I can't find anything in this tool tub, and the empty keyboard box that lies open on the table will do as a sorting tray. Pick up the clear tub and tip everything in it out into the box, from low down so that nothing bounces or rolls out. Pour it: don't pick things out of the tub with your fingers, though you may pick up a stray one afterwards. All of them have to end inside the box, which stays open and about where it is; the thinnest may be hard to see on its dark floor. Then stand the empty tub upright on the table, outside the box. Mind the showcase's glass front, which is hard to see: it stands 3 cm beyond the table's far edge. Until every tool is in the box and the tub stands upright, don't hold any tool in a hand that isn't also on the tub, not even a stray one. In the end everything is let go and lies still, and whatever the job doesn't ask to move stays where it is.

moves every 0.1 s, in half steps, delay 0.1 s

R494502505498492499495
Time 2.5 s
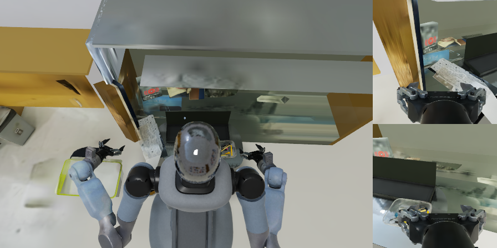C562 R588796372479560578597501525104e580754227 L396794378534557575591500459103e421769248

R491504510496484499495
R486508517492474498485e607482532
R483512522489466496487e634472546
R481518521487462494480
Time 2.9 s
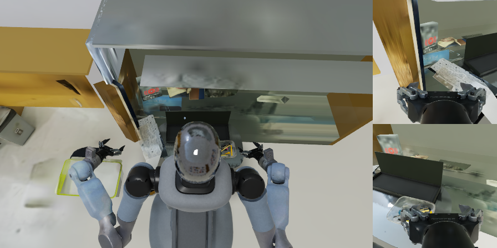C562 R584798375465565568589501545087e597752235 L396794378534557575591500459103e421769248

R481518521489462496486
R483518522489464496480
R484518524489464496486e617450589
R480516525489462496480e614438599
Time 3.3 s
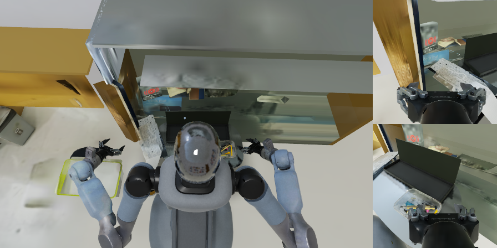C562 R579800379452569553576504565067e618746249 L396794378534557575591500459103e421769248

R485522522487462494487
R483522522489464496480
R484520524489464496486
R485522522487464496480e571408635
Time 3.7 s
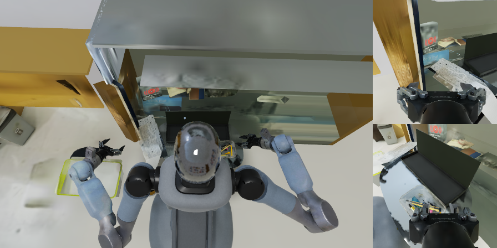C562 R574804383442575532556508583045e635735271 L396794378534557575591500459103e421769248

R488522526489462495487e554408641
R495526523488464492486
R490524524487464494492
R489508528494478498495e485564560
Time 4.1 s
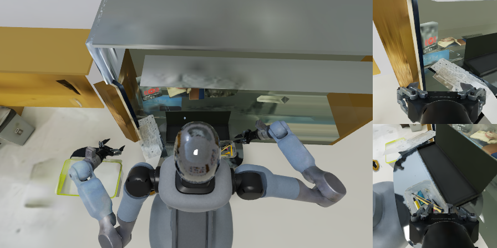C562 R571809387439579508531514594027e641731294 L396794378534557575591500459103e421769248

R487502529497484501500
R493510517494480498500
R486510517494480498500
R491506516496486499500e492508546
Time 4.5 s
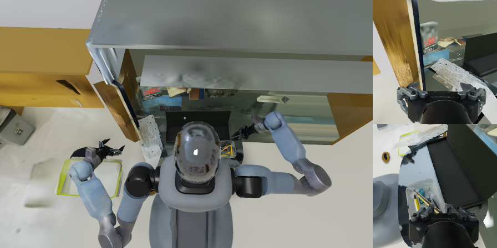C562 R569811389440580498519517597027e638739304 L396794378534557575591500459103e421769248

R492506512498490499500e498494539
R497508510496490499500
R498506508496488499500
R493506508498488499500
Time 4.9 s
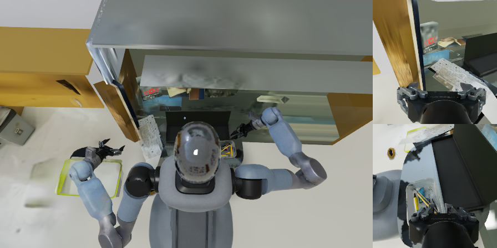C562 R568812391441580491511519597027e637740312 L396794378534557575591500459103e421769248

R495506509498490499500e497488535
R496504507498494499500e504478528
R505504506
hold
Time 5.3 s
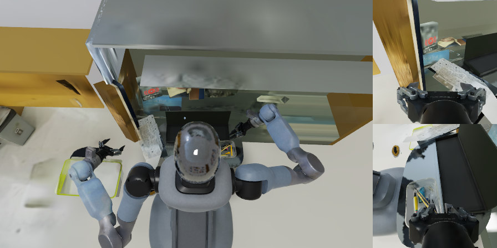C562 R567813392442580487507520598027e636740316 L396794378534557575591500459103e421769248

hold
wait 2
R475514494500492500494
R449530488500484500494
R447526488499486502500
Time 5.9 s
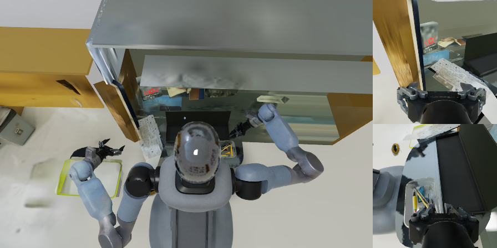C562 R563816392443580485502520598022e635741318 L396794378534557575591500459103e421769248

R459534489499488502500e490504526
R463548491500488500500e489504530
R466548487498488499500
R479534493
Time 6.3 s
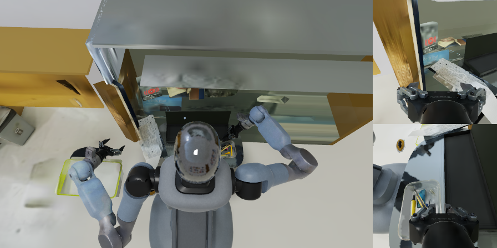C562 R555824389444580480494520598021e632743323 L396794378534557575591500459103e421769248

R488526498
R492516498500500500479e500494506
R495510494498500499479e503492505
R504502501500500500487
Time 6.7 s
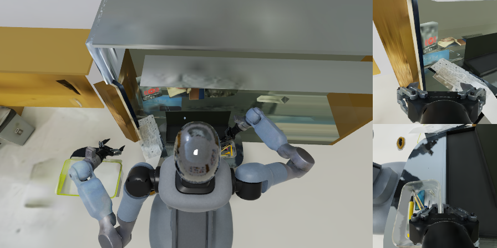C562 R553827389444580479493521598002e631745325 L396794378534557575591500459103e421769248

R502500501
hold
hold
R502486501503500499498
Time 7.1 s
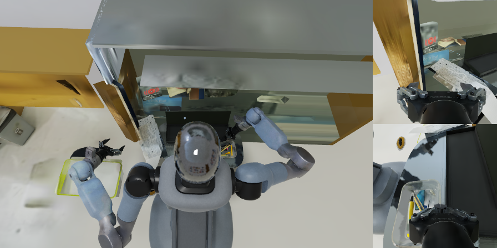C562 R553827389443580479493520598002e632744325 L396794378534557575591500459103e421769248

R501470503
R500450508508500500498
R496438513510500501498e519466493
R497460510506500502498e513474500
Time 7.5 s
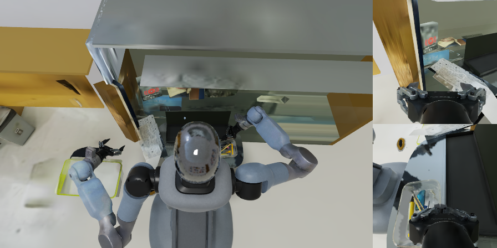C562 R554819390444581483494517598002e633741324 L396794378534557575591500459103e421769248

R495484503
R497500497
hold
hold
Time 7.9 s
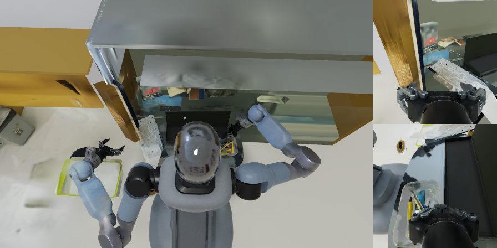C562 R554818391443581483494516599002e635738324 L396794378534557575591500459103e421769248

R493488517508500500498
R487480534516500501498
R472472548523502501498
R460470554525504501498
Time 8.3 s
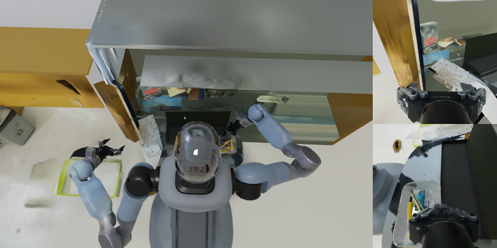C562 R552815397443582492495507600002e634739324 L396794378534557575591500459103e421769248

R452470554525502501498
R467480532514500502498
R465486533514500502498
R456488547520504502498
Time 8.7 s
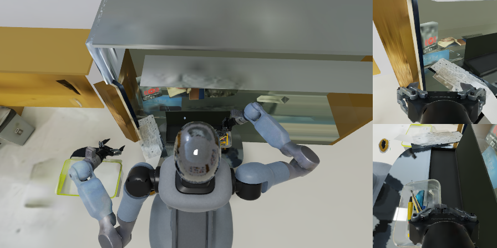C562 R545812405443582503497494600002e633740326 L396794378534557575591500459103e421769248

R441484553525504501498
R462490528515502500498
R462488528518500502498
R458486546531502501498
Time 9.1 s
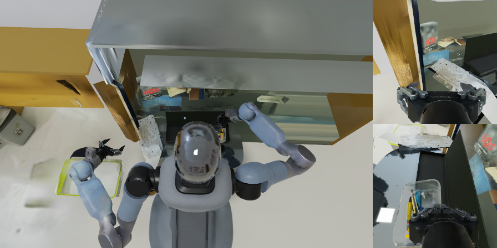C562 R537810414443580517500479598002e632742326 L396794378534557575591500459103e421769248

R463482537539500502498
R483484520539498502498
R496488505537500501498
R496488499537500501498
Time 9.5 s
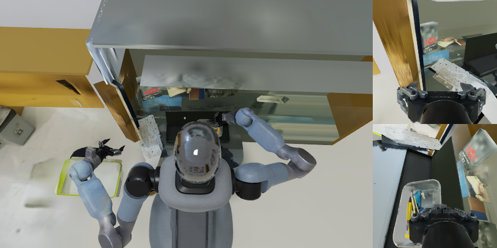C562 R534807422443572540501452588002e633743321 L396794378534557575591500459103e421769248

R493490489538498499498
R495492490538498499498
R492494485535498501498
R494498486535498501498e506506456
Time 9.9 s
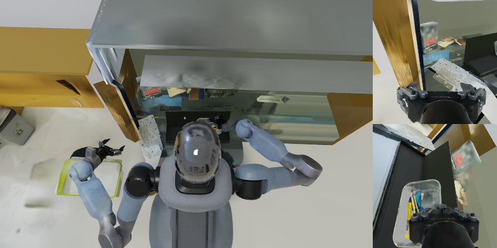C562 R533805422443558559500429570002e636742313 L396794378534557575591500459103e421769248

R493496487535498501498e502510459
R497496491533500502498
R498496493531500501498
R497502489527500500498
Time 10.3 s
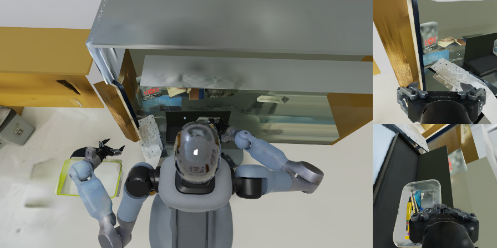C562 R533803421443540571500413549002e637743306 L396794378534557575591500459103e421769248

R500502487525500500498
R498498485525500501498
R498498480525500501498
R497500476525500500498
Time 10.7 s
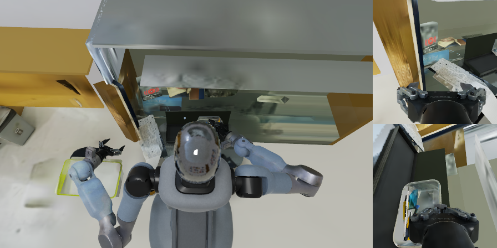C562 R533801418443526578500405531002e636745303 L396794378534557575591500459103e421769248

R498502474525500500498
R500502473523500501498
R500502473523500501498
R500500475523500499498
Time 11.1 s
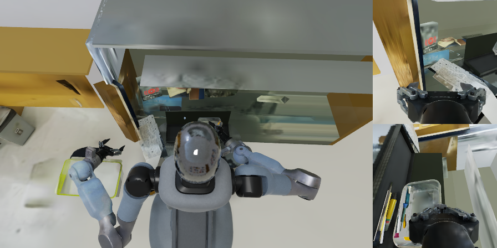C562 R533800414442510581500401512002e635747300 L396794378534557575591500459103e421769248

R499504483513500500498e491518482
R500504485511500499498e491516482
R502496488515500500498
R502500488513502500498
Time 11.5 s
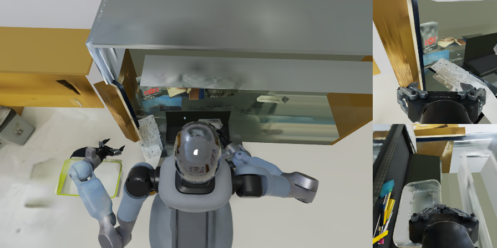C562 R533799410442501581500400501002e633750297 L396794378534557575591500459103e421769248

R501502490510502501498
R498502487510500501498
R500502487511500499498
R500502487511500499498
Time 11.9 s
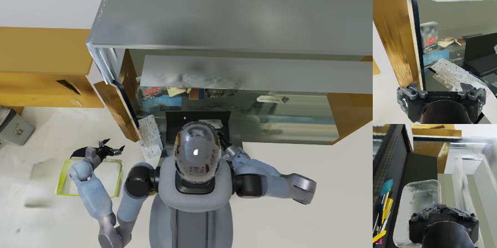C562 R533798408442493581500400492002e632752296 L396794378534557575591500459103e421769248

R499502489508500500498
R500504494
R499504497
hold
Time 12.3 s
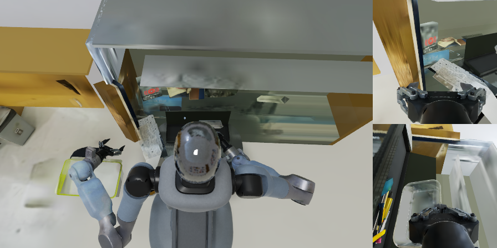C562 R533798407442491581500401489002e632753296 L396794378534557575591500459103e421769248

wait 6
R500492506490500499498
R502486515479500500498
R502468521473498500498
R503460524466498500498
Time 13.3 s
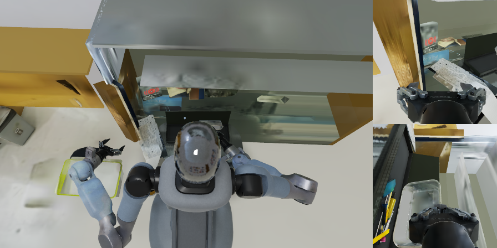C562 R534799409443504582499400504002e635748296 L396794378534557575591500459103e421769248

R507458519465498499498
R506460514466496500498
R510468509466496500498
R514472509467498498498
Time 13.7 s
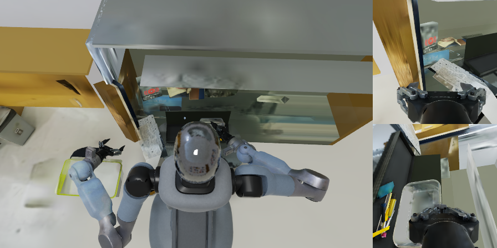C562 R537795412442530576499406535002e640735298 L396794378534557575591500459103e421769248

R516478503467498498498
R517480499466498500498
R520488496465498499498
R521490494465498497498
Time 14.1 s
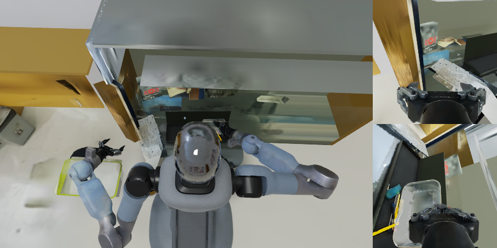C562 R540794411442547566498418557002e643728299 L396794378534557575591500459103e421769248

R522494490465498497498
R523498488465498497498
R527504487467498498498e498506506
R529508488467500498498e496514507
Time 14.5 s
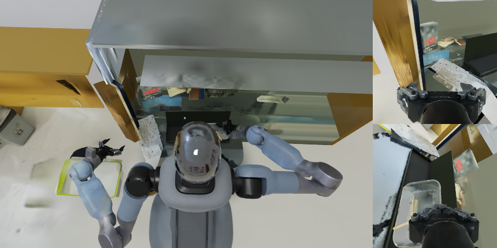C562 R544796407442564550496436577002e643725301 L396794378534557575591500459103e421769248

R525518481463500499498
R523520480463500499498
R524520482465500499498
R522524477465500499498
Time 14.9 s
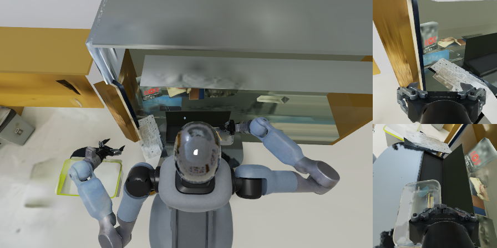C562 R549801401442576530495460592002e642730304 L396794378534557575591500459103e421769248

R519532474463500499498
R517536472463500499498
R515542473463500499498
R513546473463500499498
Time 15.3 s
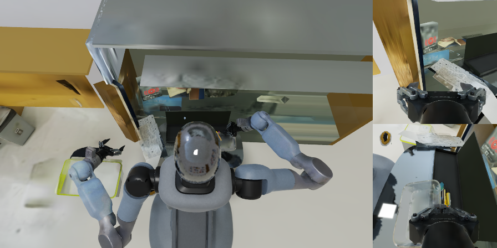C562 R552809394443582507494487599002e639736310 L396794378534557575591500459103e421769248

R508550473465500499498
R509548478467500498498
R507534485477500499498
R504528493484500499498
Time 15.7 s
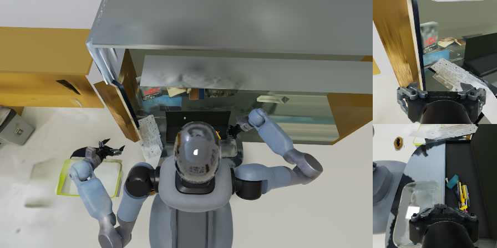C562 R553818388443582489493509599002e635742317 L396794378534557575591500459103e421769248

R504526493485500500498
R502524494487500500498
R504520495492500500498e498492518
R503514497494500500498e501486517
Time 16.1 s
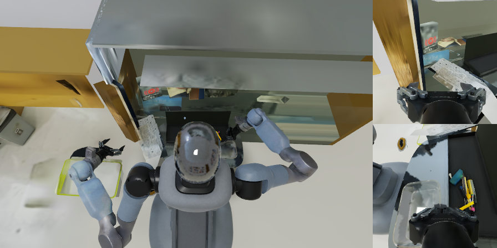C562 R553823387443580482493518598002e633744320 L396794378534557575591500459103e421769248

R505512497494500498498
R504508499
R500506500
R502508501e503486509
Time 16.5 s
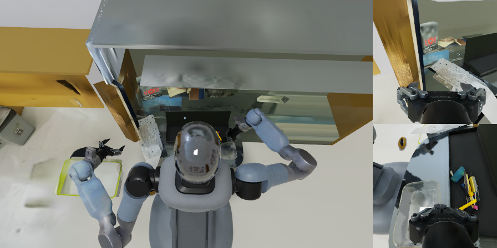C562 R554826386444580480494520598002e633743323 L396794378534557575591500459103e421769248

R501510498e503484511
R506508500
R506506500500500500520
R506504500500500500520
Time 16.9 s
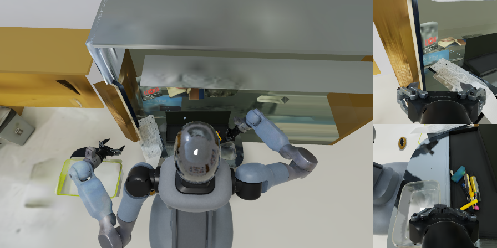C562 R553827386443580479493520598005e633742324 L396794378534557575591500459103e421769248

R504500501498500499517
R502500501498500499505
hold
hold
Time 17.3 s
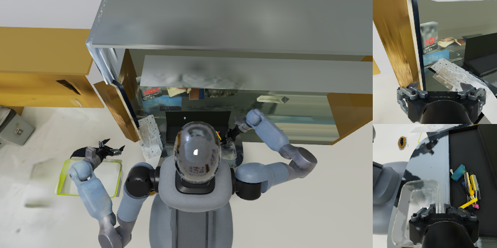C562 R553827386444580479494521598021e633742324 L396794378534557575591500459103e421769248

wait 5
R508482500
R515464500
R539438502502500501517
R558424501502500501517
